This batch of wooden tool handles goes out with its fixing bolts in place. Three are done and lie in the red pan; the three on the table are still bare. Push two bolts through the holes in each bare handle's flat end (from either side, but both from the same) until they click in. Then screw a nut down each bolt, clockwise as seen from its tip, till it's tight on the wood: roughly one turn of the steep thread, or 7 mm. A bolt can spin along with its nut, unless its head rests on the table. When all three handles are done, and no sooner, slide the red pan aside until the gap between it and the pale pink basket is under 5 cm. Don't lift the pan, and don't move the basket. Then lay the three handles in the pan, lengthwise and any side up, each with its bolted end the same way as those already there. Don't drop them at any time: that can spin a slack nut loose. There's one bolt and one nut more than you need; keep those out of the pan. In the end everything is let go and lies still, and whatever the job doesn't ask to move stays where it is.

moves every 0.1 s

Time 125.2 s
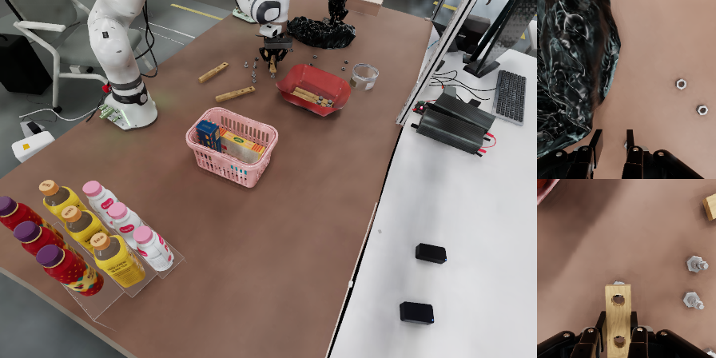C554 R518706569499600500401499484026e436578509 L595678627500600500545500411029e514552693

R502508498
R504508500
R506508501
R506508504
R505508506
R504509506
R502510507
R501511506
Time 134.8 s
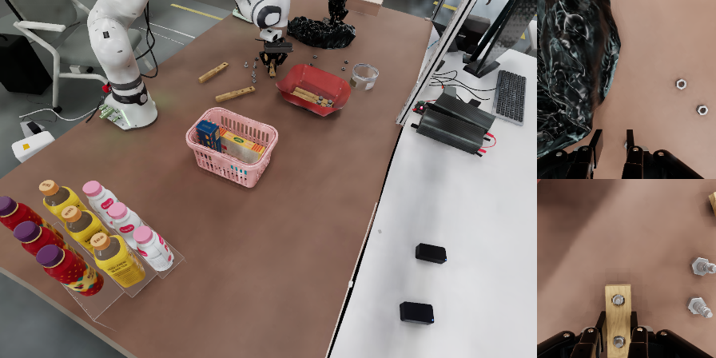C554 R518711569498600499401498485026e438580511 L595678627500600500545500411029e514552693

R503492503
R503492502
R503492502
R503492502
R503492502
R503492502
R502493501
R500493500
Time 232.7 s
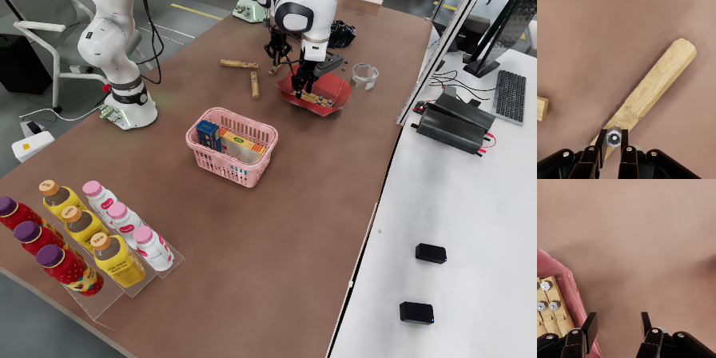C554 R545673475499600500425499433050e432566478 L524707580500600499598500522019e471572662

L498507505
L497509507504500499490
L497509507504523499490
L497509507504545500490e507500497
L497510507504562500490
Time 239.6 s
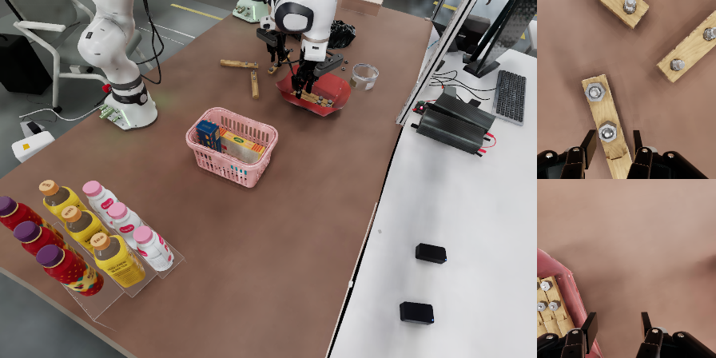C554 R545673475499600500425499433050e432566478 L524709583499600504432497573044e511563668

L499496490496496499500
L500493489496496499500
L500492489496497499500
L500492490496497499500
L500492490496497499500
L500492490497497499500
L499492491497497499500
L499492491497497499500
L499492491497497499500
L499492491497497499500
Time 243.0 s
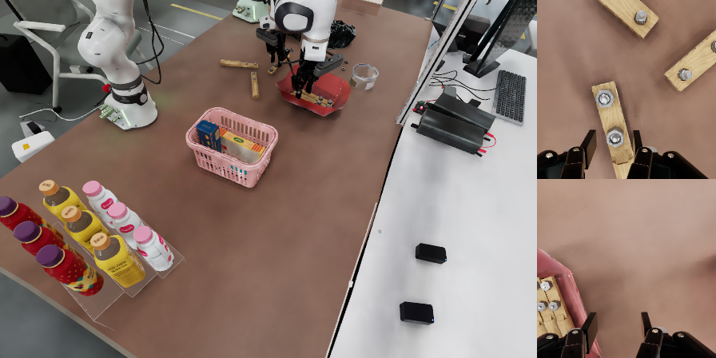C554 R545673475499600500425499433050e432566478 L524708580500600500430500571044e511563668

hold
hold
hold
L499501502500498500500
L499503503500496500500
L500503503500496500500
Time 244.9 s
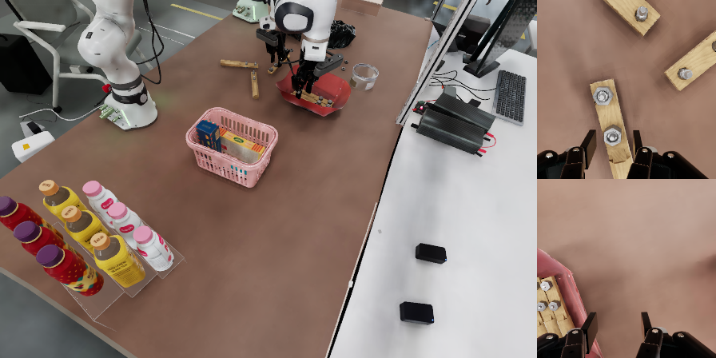C554 R545673475499600500425499433050e432566478 L524708581500600501428500569044e512563668

L500501499500503500460
L500501499500503500460
L500501499500502500460
L500501499500502500475
L500501499500502500481
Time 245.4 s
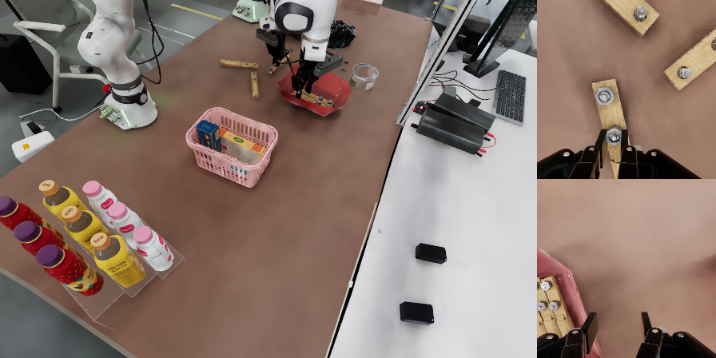C554 R545673475499600500425499433050e432566478 L524708581500600501429500570019e512563668

L500501499500501500481
L500501499500501500481
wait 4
L500502501
L500504503
L499506505501501500490
L498509507502501499490
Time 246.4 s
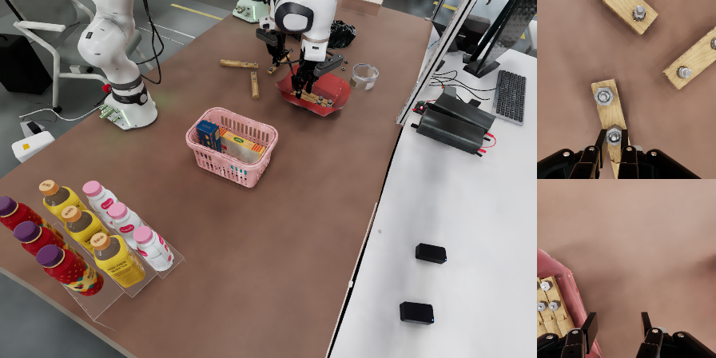C554 R545673475499600500425499433050e432566478 L524708581500600501429500571019e512563668

L499509507502522499490
L499509506502544500490
L499510506502560501490
L499510506503567502490
L499509505503569503490
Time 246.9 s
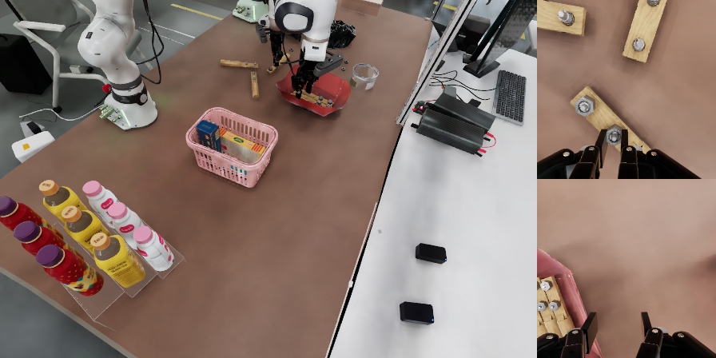C554 R545673475499600500425499433050e432566478 L524708581503600501484499599019e513563669

L499509504503570503490
L499509503502549503490
L499509504502527502490
L498509504502511501490
L498509504502504501490
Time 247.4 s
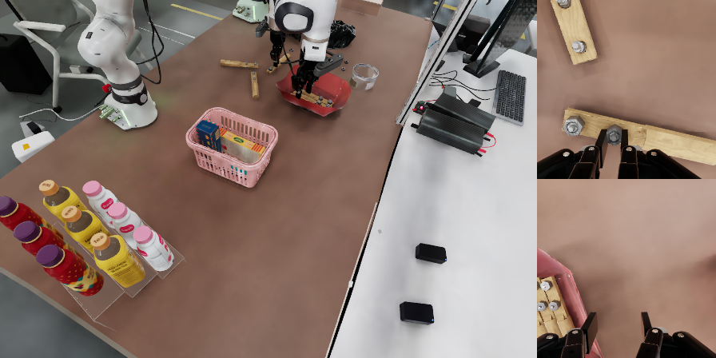C554 R545673475499600500425499433050e432566478 L524708581502600500534499594019e517564670

L498508504502502502490
L498508504502501502490
L498508504
L498509504
L498509504
L498508504
L498508504
L498509504
L498509504
L498509506502516502490
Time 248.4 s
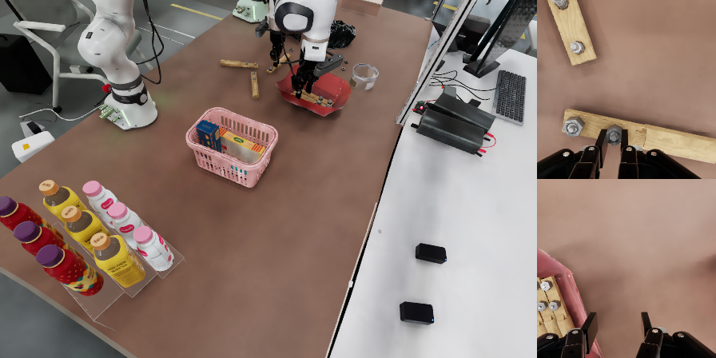C554 R545673475499600500425499433050e432566478 L524708581503600500537499593019e517564670

L497509508503531502490
L497509508503543502490
L497509507503548503490
L498509506503534503490
L499509506503519503490
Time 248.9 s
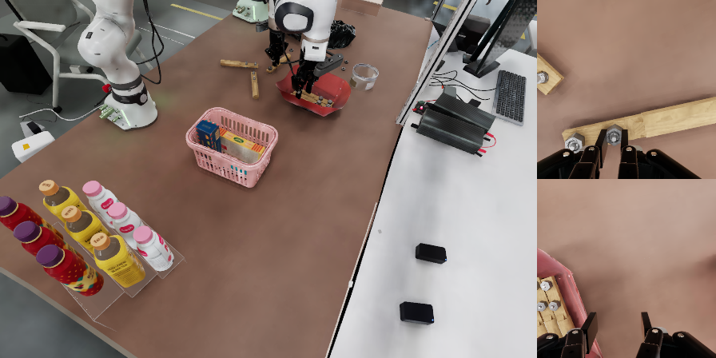C554 R545673475499600500425499433050e432566478 L523708582502600500576498565019e520564671

L499509506503508502490
L499509506503503501490
L499509505503501501490
L499509505503500502490
L499509505503500502490
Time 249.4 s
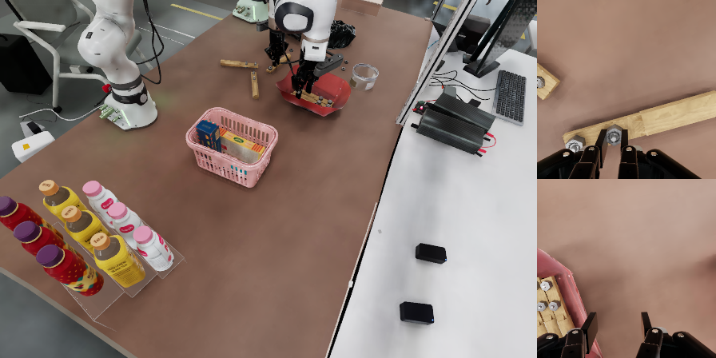C554 R545673475499600500425499433050e432566478 L523708582503600500579498561019e520564671

L499509505503500502490
L499509505503500502490
L499509505503500502490
L499509505503500502490
L499509505502500502490
L499509504
L499509504
L499509504
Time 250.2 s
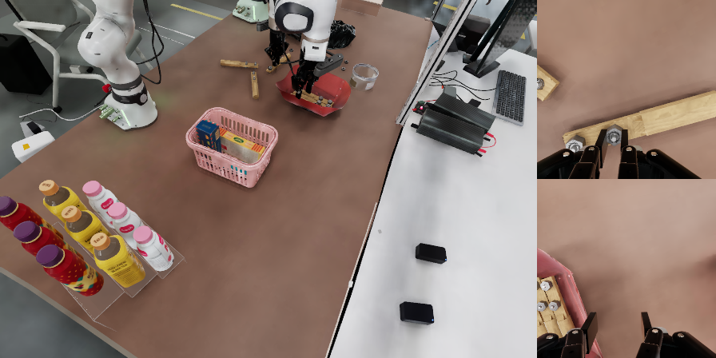C554 R545673475499600500425499433050e432566478 L523708582502600500579498561019e521564671

L499509504
L498509506502515501490
L497509508503531502490
L497509508503543502490
L497509507503548502490
L497509506502534502490e523509503
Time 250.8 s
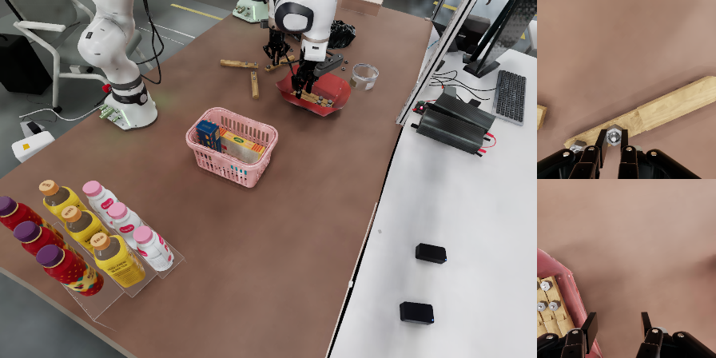C554 R545673475499600500425499433050e432566478 L523708583503600501597497522019e523565672

L497509506502519502490e519508501
L497509506502508502490
L497509506502504502490
L497509506502502501490
L498509505
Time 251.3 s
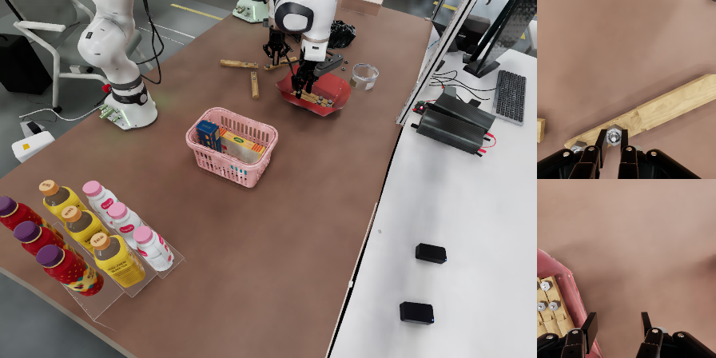C554 R545673475499600500425499433050e432566478 L523709583502600500599498511019e527565673

L498509505
L498509505
L498509505
L498509505
L498509505
L498509505
L498509505
L499503504501499502517
L500498502500498503517
L500498502500498503517
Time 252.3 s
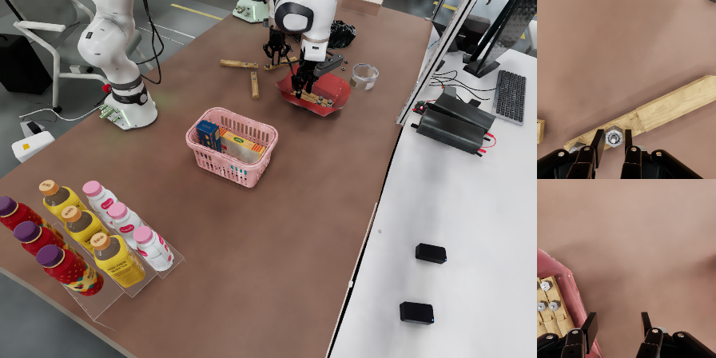C554 R545673475499600500425499433050e432566478 L523709583502600501599498511031e527565673

L499498501500498503509e510502505
L498482499499497502500e507495513
L498468498499497501500
L511464499499476500500
L523464503499455499500
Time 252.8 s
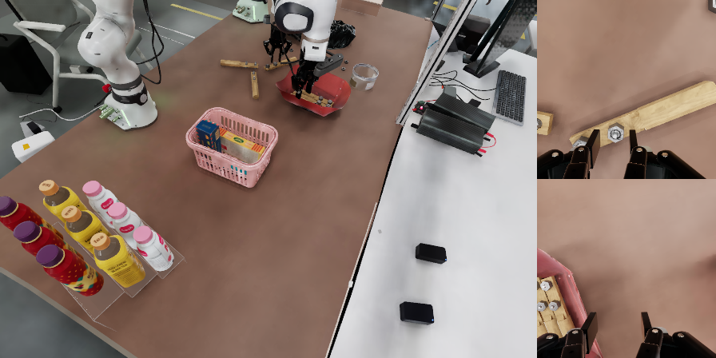C554 R545673475499600500425499433050e432566478 L524704584498600501598502522035e530564676

L533472505500437498500e485483518
L536478507500429498500e485485514
L537485508500424498500
L537488509500423499500
L537489508500422498500
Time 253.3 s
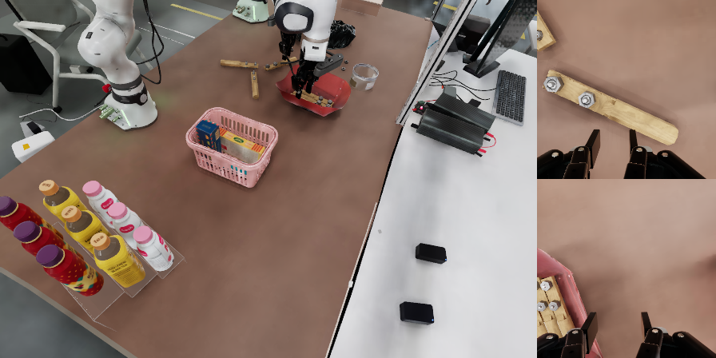C554 R545673475499600500425499433050e432566478 L537701587498600502545499589035e528562680

L536488505499422498500
L535486502499422497500
L535485499498423497500
L535485498498423497500
L535485498497423498500
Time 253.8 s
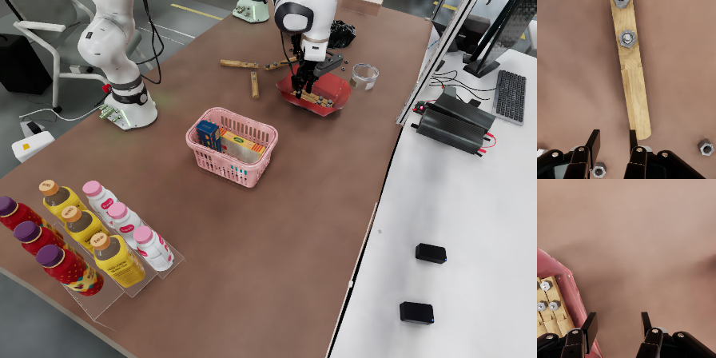C554 R545673475499600500425499433050e432566478 L551702592499600503452497587035e527561679

L535486498497422498500
L535486498498423498500
L533486497498427498500
L531486496498431498500
L526488495498440498500
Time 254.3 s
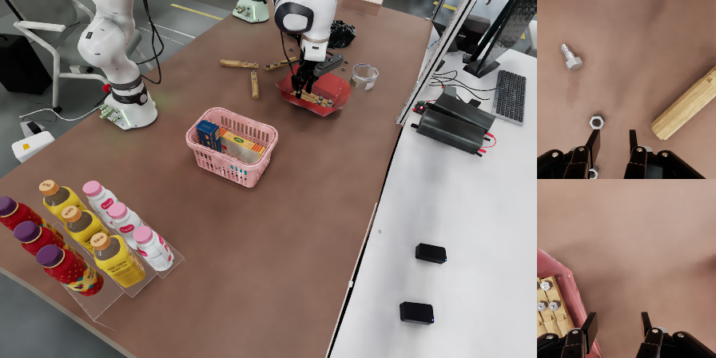C554 R545673475499600500425499433050e432566478 L564701594499600502401499515035e527562679

L522490495498447499500
L516494494498458499500
L513498492498466500500
L508500490498478500500
L504501488498486500500
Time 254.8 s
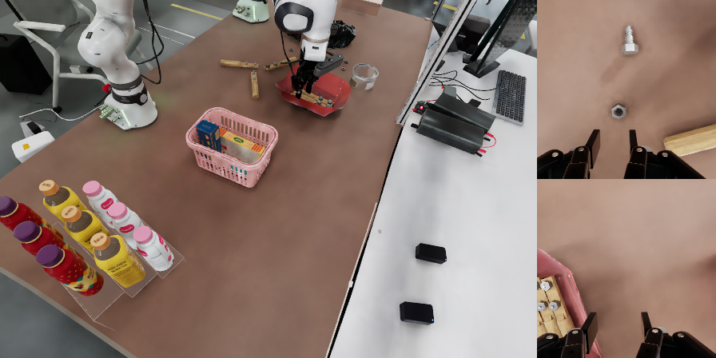C554 R545673475499600500425499433050e432566478 L569702597500600503404500473035e527562678

L502499487497491500500
L502497486497494500500
L503495486497495499500
L503494485497495499500
L503494485497495499500
L503494486497495499500
L503495486497495499500
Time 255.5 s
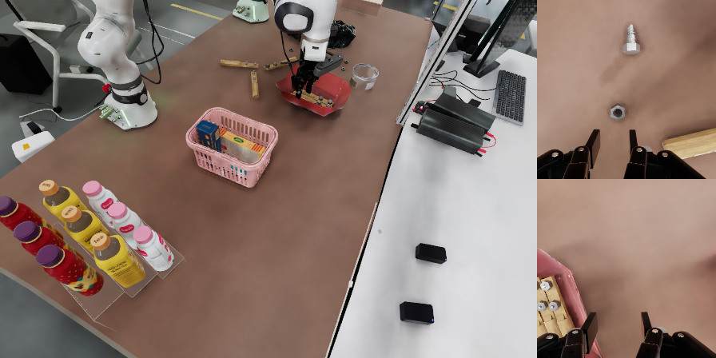C554 R545673475499600500425499433050e432566478 L569703597499600503404500470035e527563677

L504495487497495499500
L504495487497495499500
L504495487497495499500
L503495486497495499500
L503495486497495499500
L502495487497496500500
L502496489497497500500
L502497491498497500500
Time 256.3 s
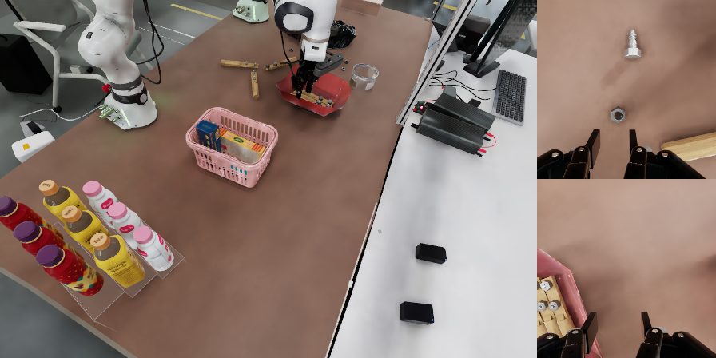C554 R545673475499600500425499433050e432566478 L569702595500600502405500469035e527563677

L502497491498497500500
L502497491498497500500
L502497491498497500500
L502497491498497500500
L502497491498497500500
L502497492498498499500
L501498495
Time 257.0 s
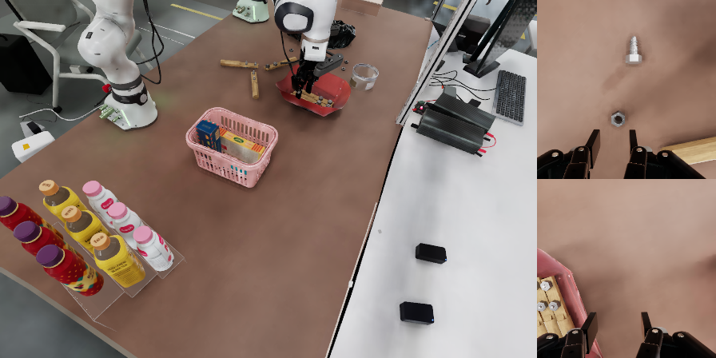C554 R545673475499600500425499433050e432566478 L570701594500600501406500467035e527563677

L500500497
hold
hold
hold
L500508500499500500509
L500517500500501500509
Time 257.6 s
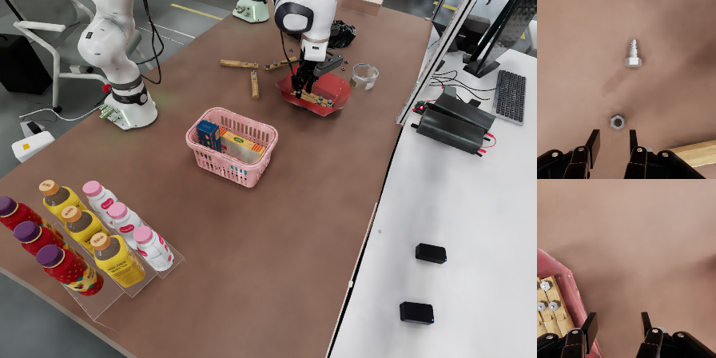C554 R545673475499600500425499433050e432566478 L570702593500600500406500467040e527563676

L500526501500501500508
L499531502
L500529501
L501524501
L502514501
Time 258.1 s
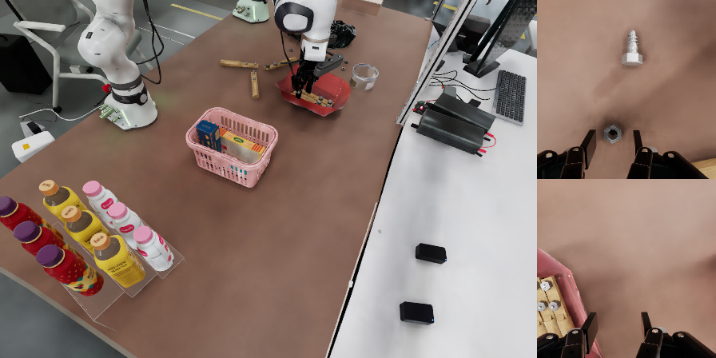C554 R545673475499600500425499433050e432566478 L569712593498600500406499466044e530567672

L503505500
L503500500
L504497500
L503497501
L503498501
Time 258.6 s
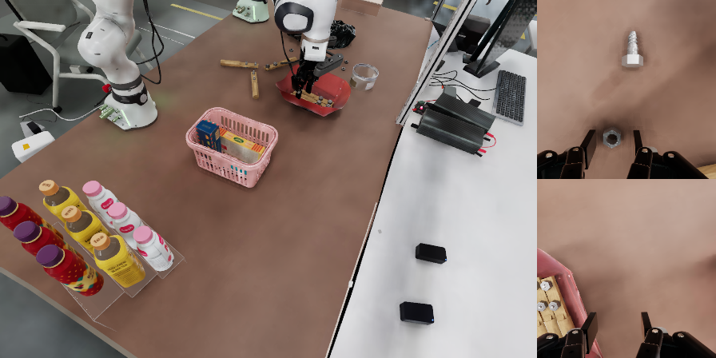C554 R545673475499600500425499433050e432566478 L569713593499600500406498466044e530568671

L502498502
L502498502
L502498502
L502498502
L503498502
L502498502
L502498502
L501499502
L501499502
L501499502
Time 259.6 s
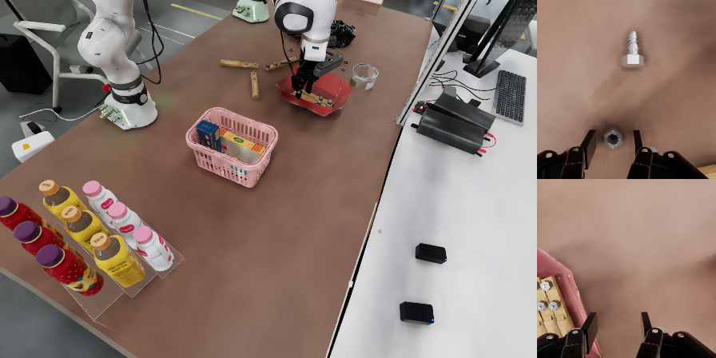C554 R545673475499600500425499433050e432566478 L569713593499600500406499467044e530568671

L501499502500501499460
L501499502500501499460
L501499502500501500460
L501499502500501500474
L501499502500501500481
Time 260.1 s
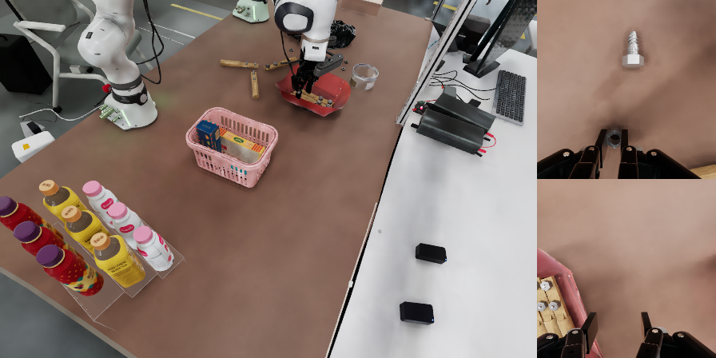C554 R545673475499600500425499433050e432566478 L569713593500600500405500467019e530568671

L501499502500501500481
L501499502500501500481
L501499502
L501499502
L501499502
L501499502
L500485501
L499471501500499500490
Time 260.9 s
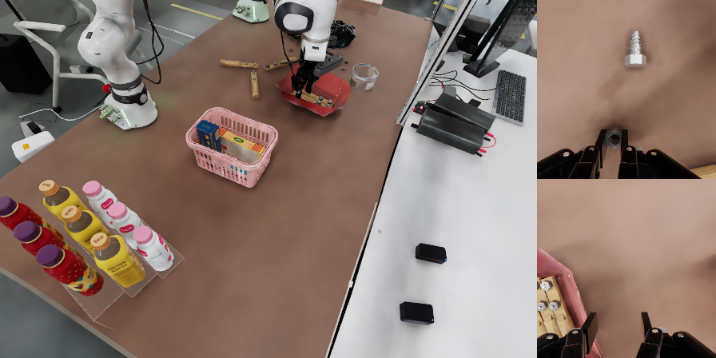C554 R545673475499600500425499433050e432566478 L570713593500600500405500467019e530568672

L481455493500481500490
L463443488501463501490
L444446482501447501490
L447461486500457502490
L444472487500454502490
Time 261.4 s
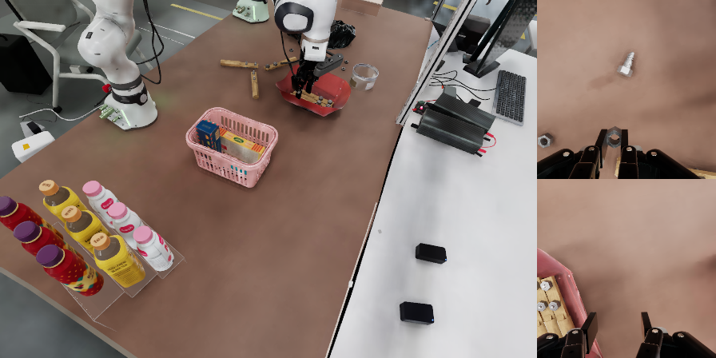C554 R545673475499600500425499433050e432566478 L560697586502600499428501430019e521562675

L460485496501464503490
L458491496501456503490
L467494498501465503490
L457494493501457502490
L463493496501466502490
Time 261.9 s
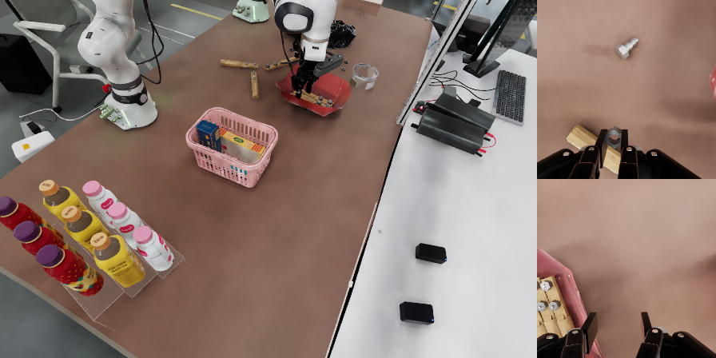C554 R545673475499600500425499433050e432566478 L547696581502600499469500405019e516561674

L455492492501457502490
L463492495500465502490
L456491492500456502490
L465491495500465503490
L457491491500457503490
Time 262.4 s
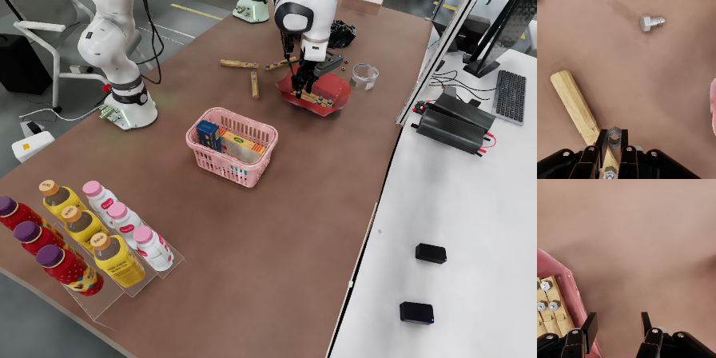C554 R545673475499600500425499433050e432566478 L534695577502600499517499401019e510560672

L465492494501466503490
L458491489501457502490
L466491491501465503490
L458491487501456503490
L466492490501465503490
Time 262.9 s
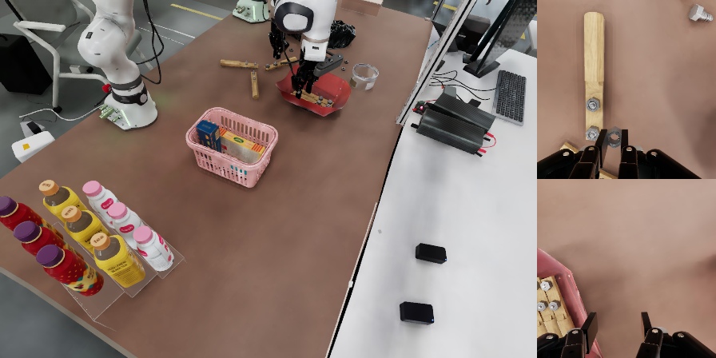C554 R545673475499600500425499433050e432566478 L522693572502600499560498420019e505560671

L458493487501457502490
L466495489501466502490
L459495486501459503490
L454496483501453503490
L460498485502459503490
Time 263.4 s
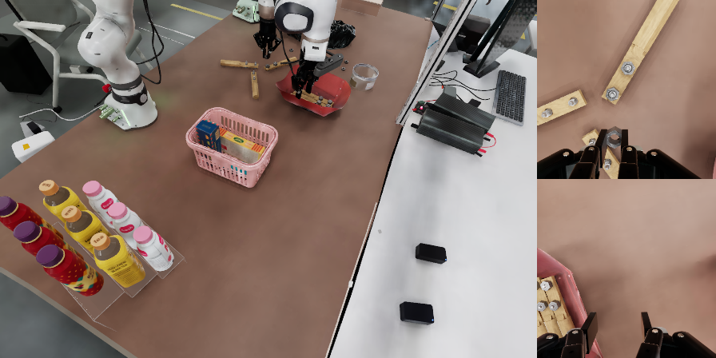C554 R545673475499600500425499433050e432566478 L509691568502600498592497460019e500560670

L468500487502469503490
L477502490502478503490
L483503491502481502490
L484503492502483502490
L481502491502484501490
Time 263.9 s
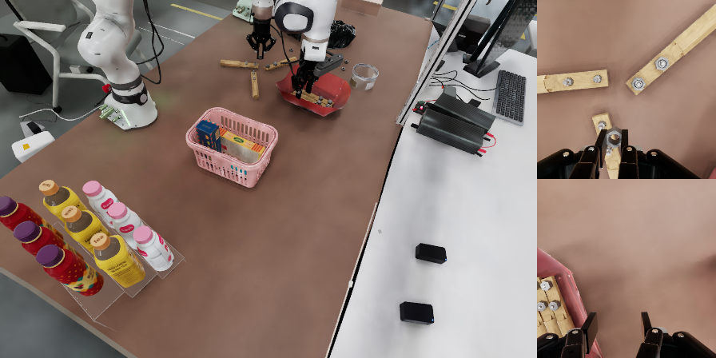C554 R545673475499600500425499433050e432566478 L503691566500600499599500486019e490562668

L477505490501483501490
L477508489501481500490
L483510490501486500490
L489510490501492499490
L493507491501496499490e472517492
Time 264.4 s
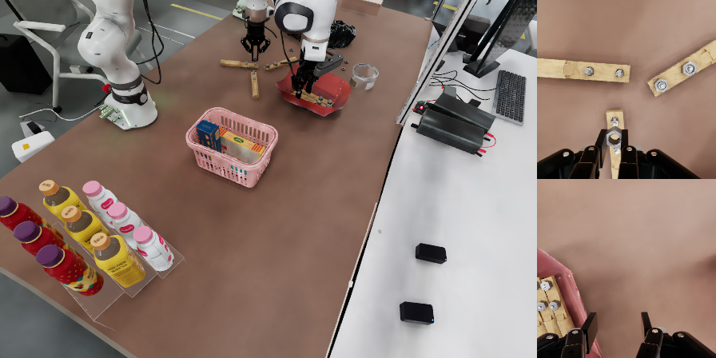C554 R545673475499600500425499433050e432566478 L497693564501600500600499501019e474567666

L497504493501497501490e482512494
L497500495
L495498495
L493498496
L492498497
